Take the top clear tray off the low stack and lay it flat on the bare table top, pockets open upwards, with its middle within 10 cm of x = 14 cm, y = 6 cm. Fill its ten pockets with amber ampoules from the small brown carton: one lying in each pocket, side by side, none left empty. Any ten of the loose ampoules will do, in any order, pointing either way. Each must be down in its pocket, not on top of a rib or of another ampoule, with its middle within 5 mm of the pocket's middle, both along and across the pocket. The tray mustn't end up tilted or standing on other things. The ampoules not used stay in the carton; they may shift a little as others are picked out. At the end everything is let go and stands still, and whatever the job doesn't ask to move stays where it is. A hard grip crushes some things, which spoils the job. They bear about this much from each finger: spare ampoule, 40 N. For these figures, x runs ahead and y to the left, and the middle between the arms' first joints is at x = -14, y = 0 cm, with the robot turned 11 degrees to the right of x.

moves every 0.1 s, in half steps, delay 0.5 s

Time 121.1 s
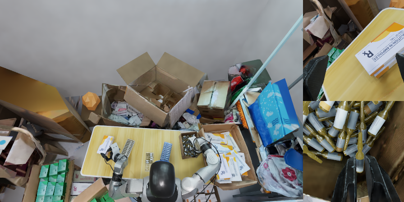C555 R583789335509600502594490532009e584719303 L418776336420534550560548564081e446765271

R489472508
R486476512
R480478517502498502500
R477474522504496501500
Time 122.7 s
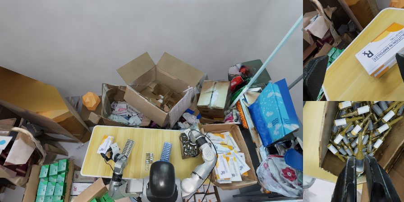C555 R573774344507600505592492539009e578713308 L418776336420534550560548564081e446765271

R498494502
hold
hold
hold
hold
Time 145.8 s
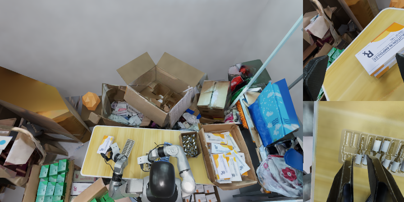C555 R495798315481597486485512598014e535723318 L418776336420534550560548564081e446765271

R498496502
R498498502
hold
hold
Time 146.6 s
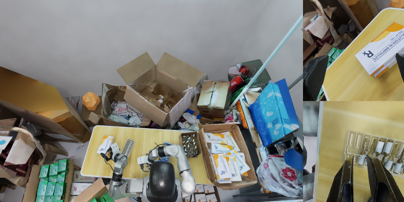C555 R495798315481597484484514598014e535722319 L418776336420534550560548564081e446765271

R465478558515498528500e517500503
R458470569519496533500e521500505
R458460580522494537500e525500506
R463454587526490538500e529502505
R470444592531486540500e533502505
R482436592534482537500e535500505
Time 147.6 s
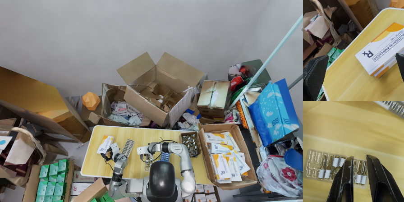C555 R486789334452588499482492598014e542721320 L418776336420534550560548564081e446765271

R557452552543462501500e542500495
R571466541541460491500e541500493
R588478531538460482500e541500493
R602492520534462474500e541498491
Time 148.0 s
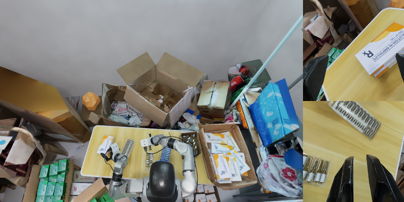C555 R487778350437577510474467591014e549721320 L418776336420534550560548564081e446765271

R615504510527464467500e543496489
R625516498522464460500e539498488
R634522491515468455500e536498486
R641524484509472452500e536498486
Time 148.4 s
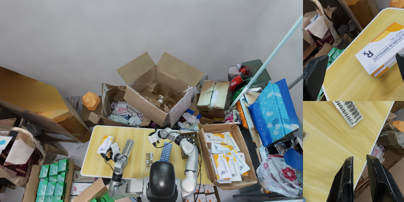C555 R498770360434574515457447573014e556721320 L418776336420534550560548564081e446765271

R644526477502476451500e532498485
R645524469496478452500e528500485
R640520464492480453500e526498486
R632516461489484457500e524498486
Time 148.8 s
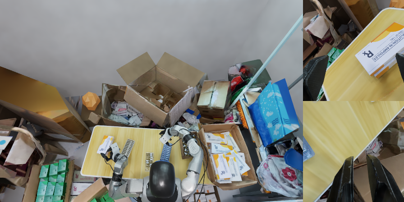C555 R519771363447584515432448552014e564720318 L418776336420534550560548564081e446765271

R619512459488488461500e522498486
R603508461489492467500e520498487
R585506464489494471500e517498489
R562504472491496479500e511500492
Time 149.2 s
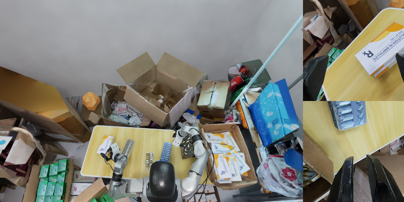C555 R545775359471595510414470541014e570720315 L418776336420534550560548564081e446765271

R541504479492498487500e506502497
R520504489495500493500e502502500
R512504496
R508504497
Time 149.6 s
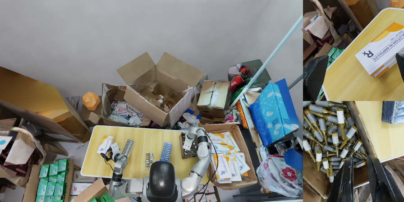C555 R565776352492600503407492536014e574719313 L418776336420534550560548564081e446765271

R506504497
R506504497
R506504497
R506502497
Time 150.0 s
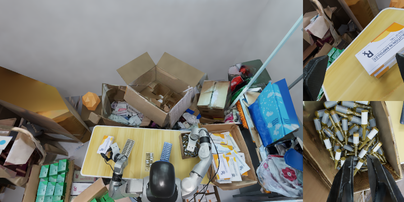C555 R571776349499600500406499534014e575719312 L418776336420534550560548564081e446765271

hold
hold
hold
hold
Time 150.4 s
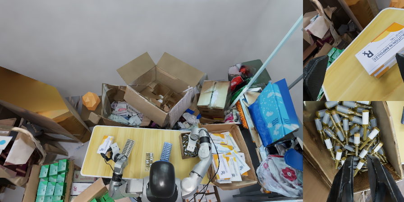C555 R571776349500600499406500534014e575719312 L418776336420534550560548564081e446765271

R500512502
R500524502
R498532502
R497532505
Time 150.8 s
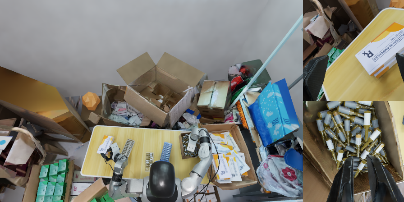C555 R571777349500600499406501534014e575720312 L418776336420534550560548564081e446765271

R497532505502502500500
R497530505
R497530505
R495530505
R497530505
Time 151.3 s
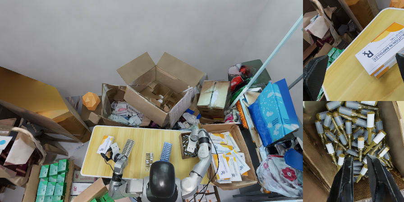C555 R572781349501600498406501535014e575722312 L418776336420534550560548564081e446765271

R501526504
R501522504
R499518504
R500512502
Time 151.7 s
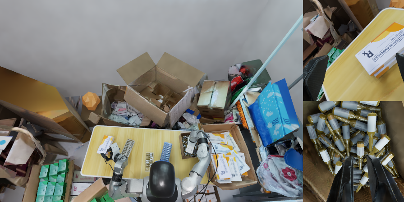C555 R571787349501600498407501536014e574724313 L418776336420534550560548564081e446765271

R500508502
R500506500500500500495
R502506500500500500495
R500504498500500500493
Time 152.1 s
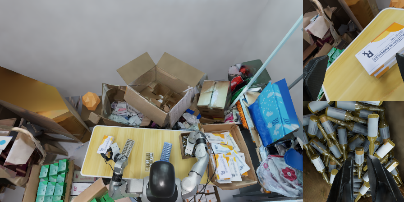C555 R571792349500600499407501536014e573727313 L418776336420534550560548564081e446765271

R497504496498500500494
R497506496498498500495
R497506496498498500495
R497504496498498500495
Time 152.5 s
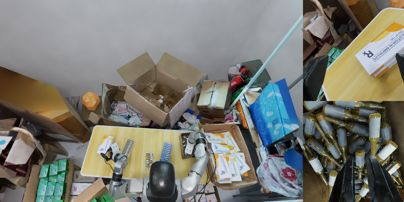C555 R571792350500600500407500537011e572728314 L418776336420534550560548564081e446765271

R497492496498498500504
R497480496
R497474496
R496466503502502502500
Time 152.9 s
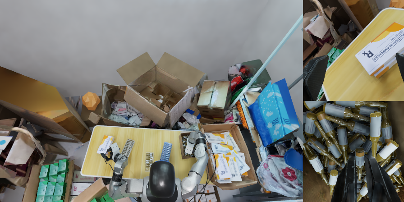C555 R571792350500600500407500537009e572728314 L418776336420534550560548564081e446765271

R493460507
R489458508506502501500
R487456506506502501500
R487456506507504503500
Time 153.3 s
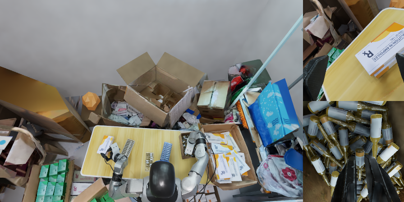C555 R572792349501600498407501536009e573727313 L418776336420534550560548564081e446765271

R487458506507504503500
R489468508507502503500
R484472503510508500500
R478472499516514497500
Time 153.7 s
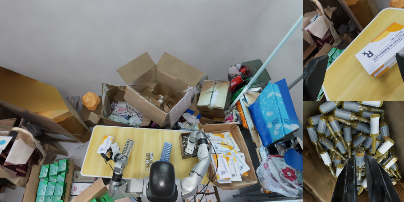C555 R572787348502600498407502537009e575724312 L418776336420534550560548564081e446765271

R473470498518516497500
R465472497520516497500
R465470497522518497500
R469472499518516497500
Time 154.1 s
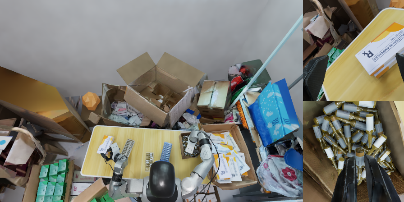C555 R571782348502600500408502539009e578720309 L418776336420534550560548564081e446765271

R476480504512510500500
R485484506508504501500
R493484509506502501500
R493486509
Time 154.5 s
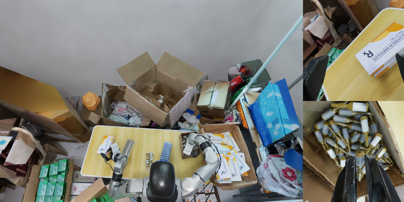C555 R569779346507599508412502548009e583717304 L418776336420534550560548564081e446765271

R493486509
R493486509
R495490507
R497494505
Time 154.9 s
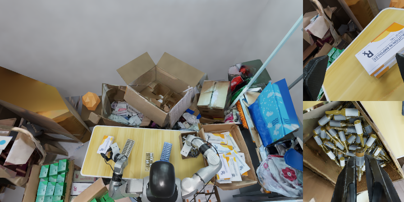C555 R567777345510599512416502554009e585715302 L418776336420534550560548564081e446765271

R498496502
hold
hold
hold
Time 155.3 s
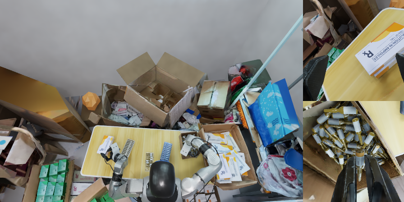C555 R566776345509599514416501554009e585715302 L418776336420534550560548564081e446765271

hold
R494500503501500504500e498500502
R479502507502502510500e495502507
R454506515503506518500e490506514
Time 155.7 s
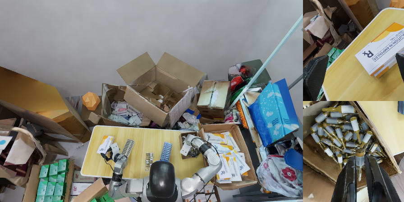C555 R566775346509599514416500554009e584715302 L418776336420534550560548564081e446765271

R427508524502512528500e483510523
R406506533504518538500e476512530
R391506538505524546500e471516533
R377506542504528550500e465518536
R369504543502534552500e458520539
R369504541498542553500e451524538
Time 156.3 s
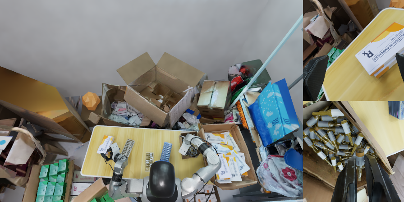C555 R561776347502599515417494555009e583715303 L418776336420534550560548564081e446765271

R372504538494548552500e447526537
R375510532489552548500e441526534
R386518524486556541500e434528531
R399530512481558531500e429528525
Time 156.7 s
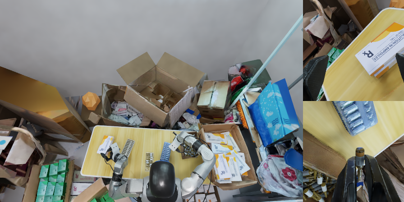C555 R540777354478596519429471564009e577718310 L418776336420534550560548564081e446765271

R410540496477556520500e426530520
R428552477473554508500e425528514
R441560459471550498500e426528506
R456566438470546489500e427526499
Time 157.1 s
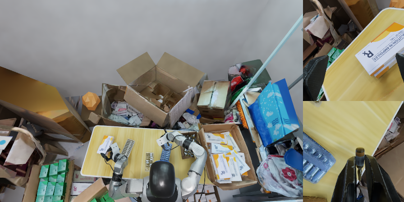C555 R516778359456586524460457581009e567722316 L418776336420534550560548564081e446765271

R469568420470538478500e428526495
R483566404469530470500e431524489
R496558395470520466500e435522486
R505548392474512464500e443518483
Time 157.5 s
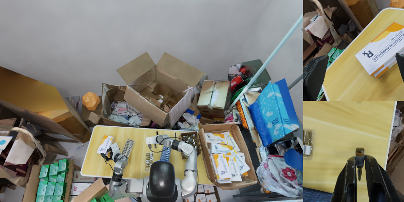C555 R498786356453584526492466594009e553728320 L418776336420534550560548564081e446765271

R513538393476504463500e448516480
R516528398480500465500e454514479
R520518412483496468500e463512482
R520512424486494474500e471510482
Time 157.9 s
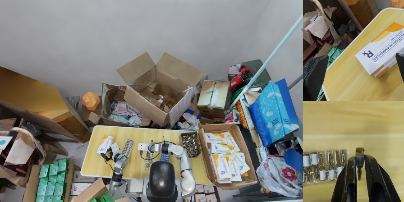C555 R491797341468593518509484598009e540732319 L418776336420534550560548564081e446765271

R517508443491494479500e480508487
R512506462494494487500e486506490
R509504478497496492500e493504495
R506504489
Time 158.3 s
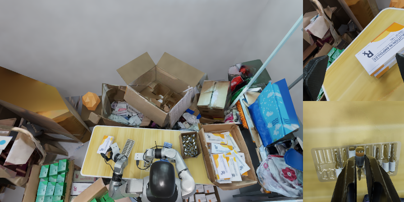C555 R491802323488599505509496600009e530734315 L418776336420534550560548564081e446765271

R503504491
R501504494
R503504493
R503504493
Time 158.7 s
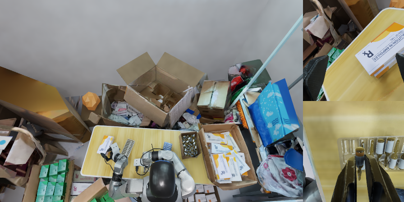C555 R493803314498600500507500600009e526735313 L418776336420534550560548564081e446765271

R503504495
R504504497
hold
hold
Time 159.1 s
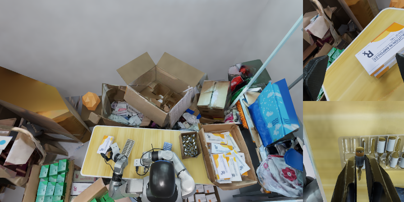C555 R494803314499600499507501600009e526735313 L418776336420534550560548564081e446765271

hold
hold
hold
R498504500
